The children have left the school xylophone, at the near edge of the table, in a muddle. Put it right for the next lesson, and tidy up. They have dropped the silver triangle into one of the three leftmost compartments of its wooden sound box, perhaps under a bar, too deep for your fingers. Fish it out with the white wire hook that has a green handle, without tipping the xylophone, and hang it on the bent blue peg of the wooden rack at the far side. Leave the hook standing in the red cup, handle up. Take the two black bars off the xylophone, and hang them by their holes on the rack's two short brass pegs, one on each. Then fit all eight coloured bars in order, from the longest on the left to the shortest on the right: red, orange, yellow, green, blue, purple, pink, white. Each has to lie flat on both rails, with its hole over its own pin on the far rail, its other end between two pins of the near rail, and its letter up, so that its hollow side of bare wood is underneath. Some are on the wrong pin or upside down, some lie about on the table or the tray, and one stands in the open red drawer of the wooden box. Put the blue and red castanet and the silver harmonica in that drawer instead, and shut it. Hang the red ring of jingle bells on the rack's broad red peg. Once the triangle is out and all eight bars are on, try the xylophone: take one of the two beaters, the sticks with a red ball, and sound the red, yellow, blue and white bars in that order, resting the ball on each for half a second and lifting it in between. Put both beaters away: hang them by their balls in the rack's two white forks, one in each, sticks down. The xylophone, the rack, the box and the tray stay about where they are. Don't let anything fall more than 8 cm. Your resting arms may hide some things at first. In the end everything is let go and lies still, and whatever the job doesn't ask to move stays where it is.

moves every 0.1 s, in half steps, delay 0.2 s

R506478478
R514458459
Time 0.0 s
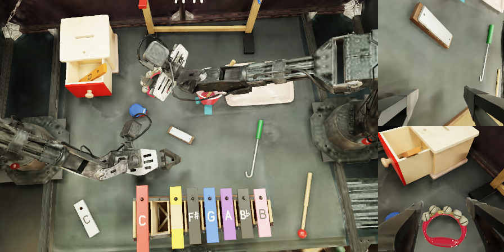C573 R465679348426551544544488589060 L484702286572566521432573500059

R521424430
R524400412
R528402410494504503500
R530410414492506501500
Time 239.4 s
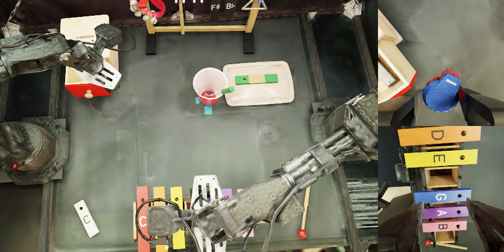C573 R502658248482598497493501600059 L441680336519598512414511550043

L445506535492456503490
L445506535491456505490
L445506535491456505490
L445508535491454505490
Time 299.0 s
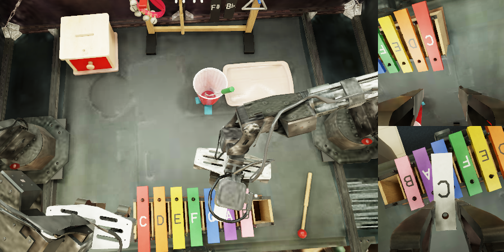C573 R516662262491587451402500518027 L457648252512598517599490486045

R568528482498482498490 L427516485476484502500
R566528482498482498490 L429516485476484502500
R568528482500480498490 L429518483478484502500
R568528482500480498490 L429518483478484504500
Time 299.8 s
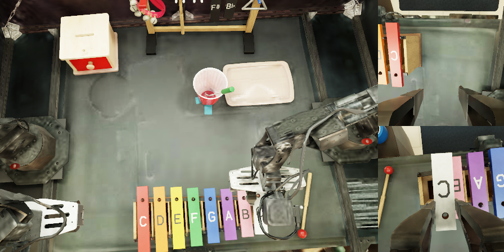C573 R537670255502587450400500495027 L434651247511599491599490511045

R514522503 L429520483478484502500
R512516501 L429522483480484504500
R510514501 L431522486480484504500
R510514503 L457518490488492503500
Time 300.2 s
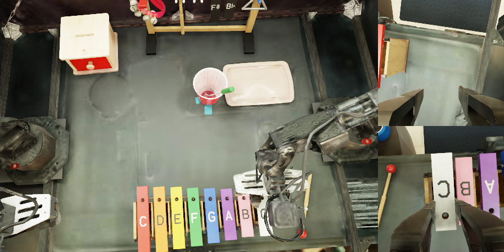C573 R539673254503587450400499492027 L422652244513597478597492524045

R510514503 L461518490490494503500
R508512501 L463520493490490503500
R504508500 L459520490490490503500
L471518491494496503500
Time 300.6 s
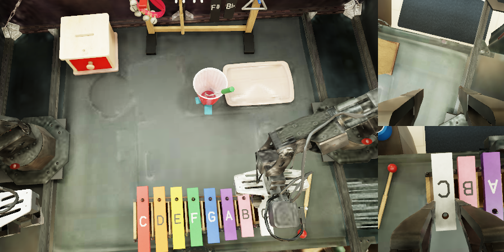C573 R540674254504587450400500492027 L413653242515594469595496532045

L478520494496496504500
L480520496498494504500
L480518494496494502500
L480518494
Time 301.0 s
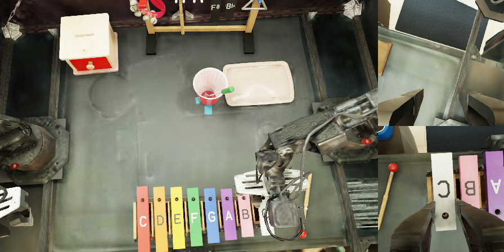C573 R540675255505587450400501492027 L408654241515592464593498536045

L482518496498496502500
L482518496
L484518495498498502500
L490516497
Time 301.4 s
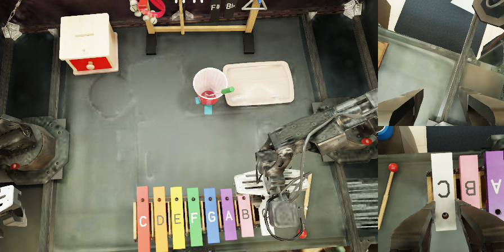C573 R540675255505587450400501492027 L405654241516591461592500539045

L496516498
L500516498
L498516498
L498516498
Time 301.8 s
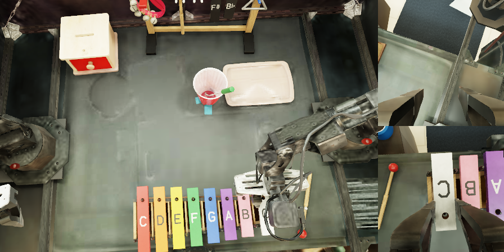C573 R540675255505587450400501492027 L403654240517590459592501539045

L498516498
L500512498
L500508498
L500504498
hold
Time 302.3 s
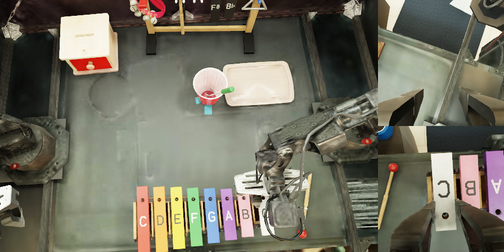C573 R540675255505587450400501492027 L403656240516590460592501539045

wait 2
R502502502
R506508501
R504514502
R502516500
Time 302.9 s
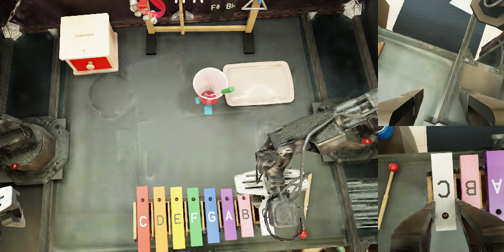C573 R540675255505587451400501492027 L403656240516590460592501539045

R500516498
R500518498
R498512498
R500514500
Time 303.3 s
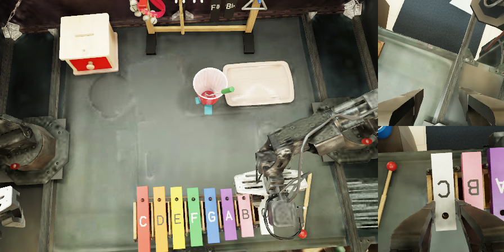C573 R540678255505587451400501492027 L403656240516590461592501539045

R500514498
R500512498
R500508498
R502504498
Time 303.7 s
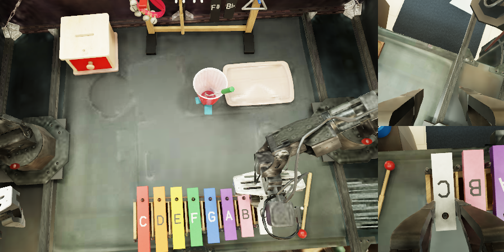C573 R540680255505587451400501492027 L403656240516590461592501539045

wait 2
R502502500500500500514
R502502500500500500512
R502502500500500500510
hold
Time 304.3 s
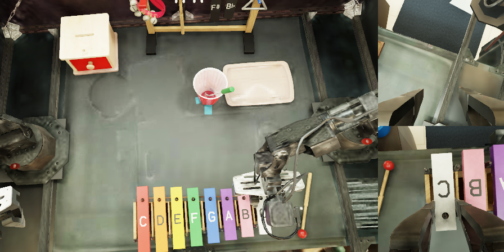C573 R540681255505587451400501492033 L403656240516590461592501539045

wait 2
R497482510
R496468518
R498450526502502500500
R495440532504504502500
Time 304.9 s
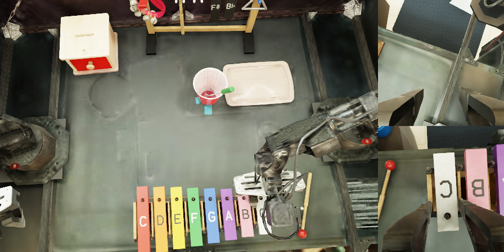C573 R541681255506587451400502491038 L403656240516590461592501539045

R516454522514512503500
R537472511522518502500
R552486501528518503500
R560496498530516501500
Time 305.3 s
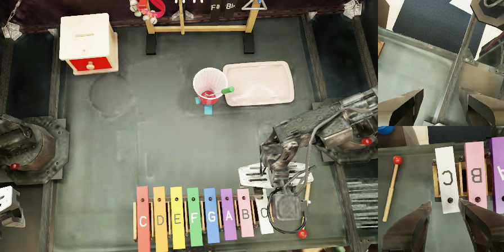C573 R543673259505589455400503496038 L403656240516590461592501539045

R560498500530518501505
R560500502530518499505
R558506501530516499500
R558512501528516499500
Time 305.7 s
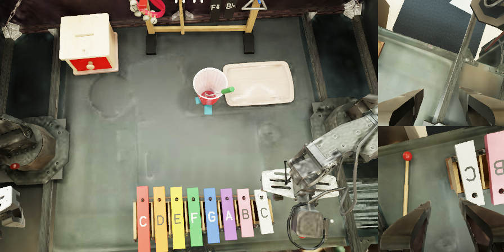C573 R554672258501596471400504509041 L403656240516590461592501539045

R552522503524514500500
R548532502522512502500
R542540502518508502500
R538546502514506501500
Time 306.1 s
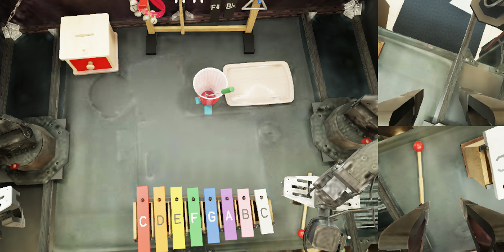C573 R565675258501599486402504519042 L403656240516590461592501539045

R532560501510506501500
R530572501508506501500
R528572501506504501500
R520550502
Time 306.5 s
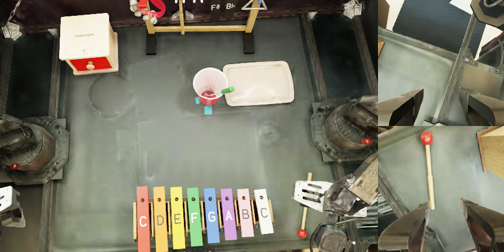C573 R573684258501600493403502524042 L403656240516590461592501539045

R514544501
R510542501
R508538501
R508534501
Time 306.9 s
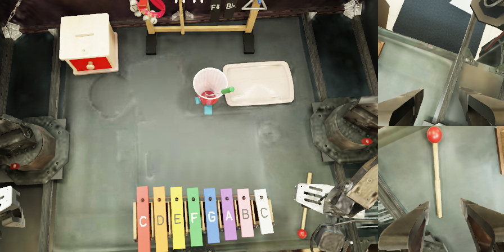C573 R577693258501600495403502525042 L403656240516590461592501539045

R504526500
R504522502
R504520502
R504520502
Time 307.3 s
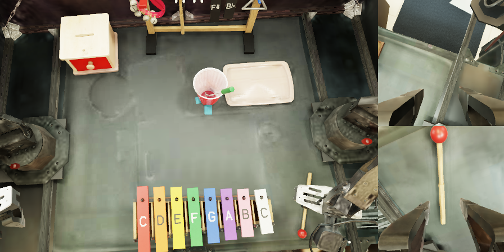C573 R578698257501600495403502525042 L403656240516590461592501539045

R504520502
R502518502
R502514502
R500508502
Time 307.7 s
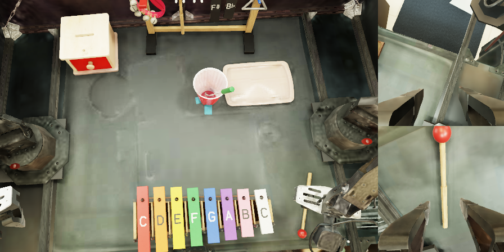C573 R579701257501600495403502525042 L403656240516590461592501539045

R498504504
R498504504
R498504502
R498504504
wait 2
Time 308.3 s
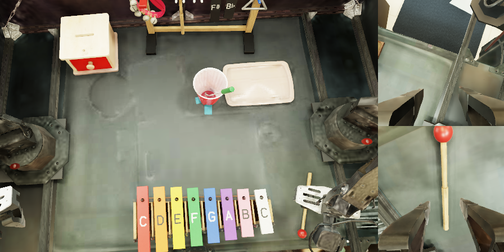C573 R579702257501600495403502525042 L403656240516590461592501539045

hold
hold
R498514500
R496526500
R498522500
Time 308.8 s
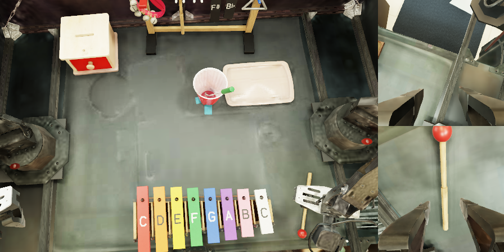C573 R579702257500600495403501525042 L403656240516590461592501539045

R498520502
R498518500
R498520500
R498512502
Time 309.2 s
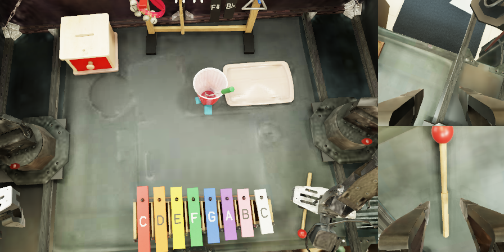C573 R579706257500600495403501525042 L403656240516590461592501539045

R500512502
R500512502
R500516502
R498514500
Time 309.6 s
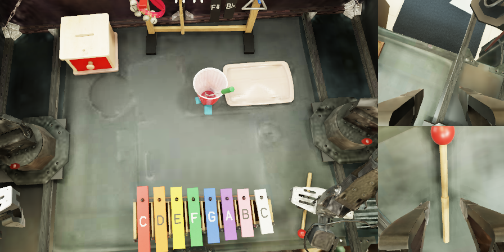C573 R579709257500600495403501525042 L403656240516590461592501539045

R498508500
hold
hold
hold
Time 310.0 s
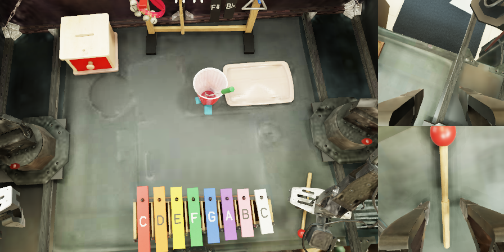C573 R579711257500600495403501525042 L403656240516590461592501539045

R500500502502500500460
R500500502502498502460
R500500502502500500472
R500500500500500500492
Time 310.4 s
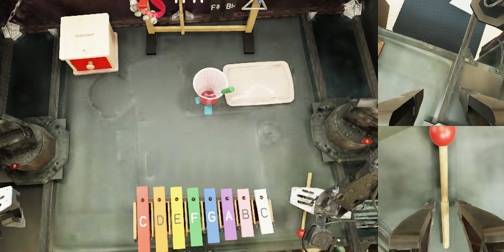C573 R579711257500600496403501525019 L403656240516590461592501539045

R500500500500500500494
R500500500500500500494
R500500500500500500494
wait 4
R500482500
R500464500
R484436499
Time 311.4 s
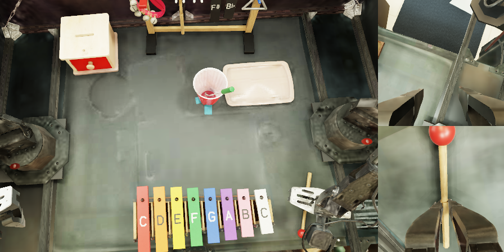C573 R579711258500600496403501525008 L403656240516590461592501539045

R467414493
R440398494
R426390495
R418386496
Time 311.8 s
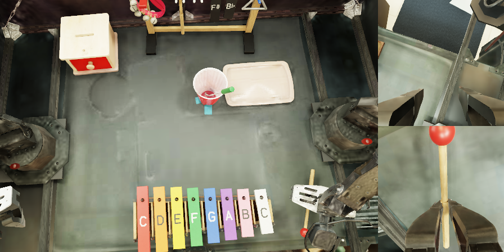C573 R577701259501600498403501524008 L403656240516590461592501539045

R416384496
R410390498498498504493
R404392499497498506493
R410414500501496508493
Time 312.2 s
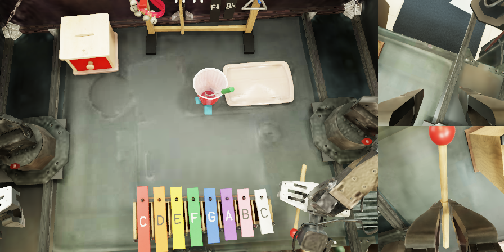C573 R564683259501600498403501525008 L403656240516590461592501539045

R419434503503496508493
R426450499503494508493
R430458500503494510493
R428466501505492511493
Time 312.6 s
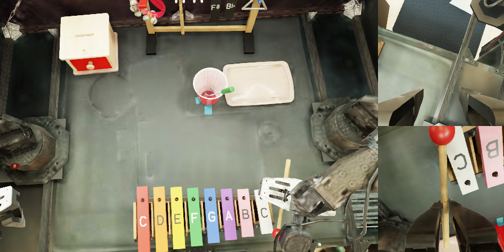C573 R549671260498600500403498523008 L403656240516590461592501539045

R428470501505492513493
R419478503507490515493
R413482504509490515493
R407482505510490517493
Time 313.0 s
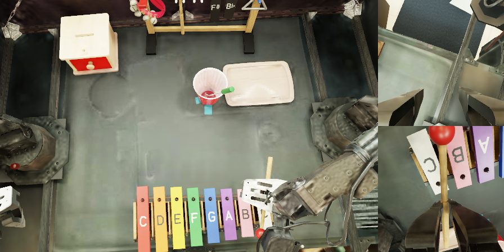C573 R538667261494600505402493518008 L403656240516590461592501539045

R431482504507492515493
R431482504505492514493
R423482503507490515493
R409482506508490517493
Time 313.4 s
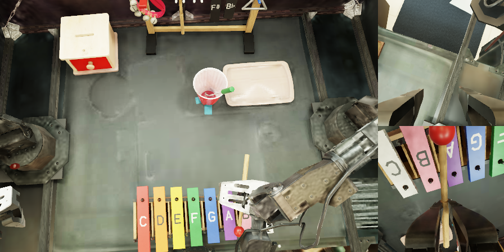C573 R525667262487599511402486512008 L403656240516590461592501539045

R431482504507492515493
R431480504507492515493
R421480503508490517493
R409478506508488519493
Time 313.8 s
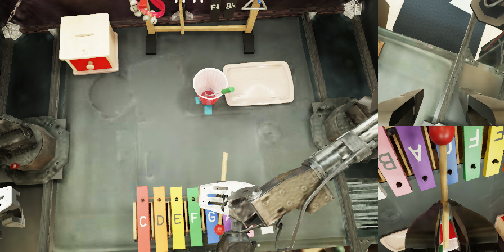C573 R513667263481597516402480505008 L403656240516590461592501539045

R431476506504492516493
R431478506507492515493
R423474503508490517493
R411476506510488519493
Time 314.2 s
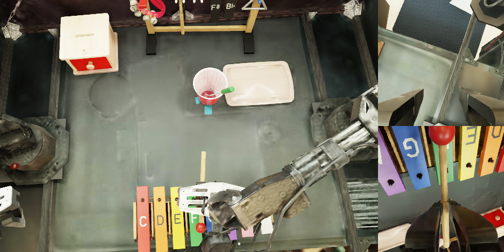C573 R501667264473594521404473498008 L403656240516590461592501539045

R433474506504492516493
R431474506504492516493
R421470507508490517493
R415472508510490519493
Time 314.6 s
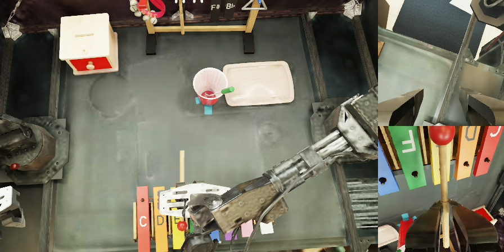C573 R489668265466591525406468491008 L403656240516590461592501539045

R433470508506492517493
R443468505505494514493
R447466505503494514493
R451466504503494514493
